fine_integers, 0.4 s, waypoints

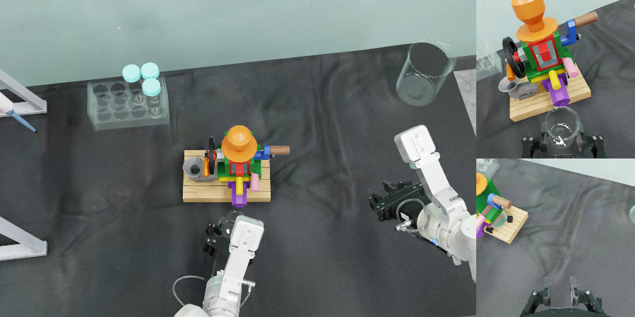R 443 -210 174, 66 26 -71, 37 -93 1, 24. L 438 41 77, 86 -18 -47, -31 -92 -22, 36. Camera 86 69 1083, 44 -5 -90, -11 -99 0
44340,-21032,17401,-27326,-5268,-11312,2412,43758,4128,7698,-26066,6064,-16042,3596

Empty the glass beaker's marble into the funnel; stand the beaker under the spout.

44342,-21007,17413,-27328,-5261,-11306,2432,43752,3145,4705,-27590,4420,-16289,0
